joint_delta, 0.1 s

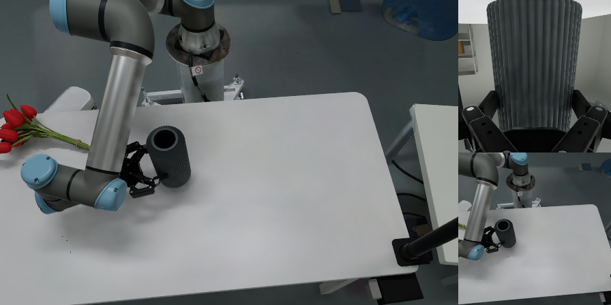R joints 99 -147 -59 -153 144 1, 537 161 119, -70 71 0, -71 -70 0, 87. Camera 871 486 987, -43 -18 -88, -40 92 1

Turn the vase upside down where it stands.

R500499501499500536460
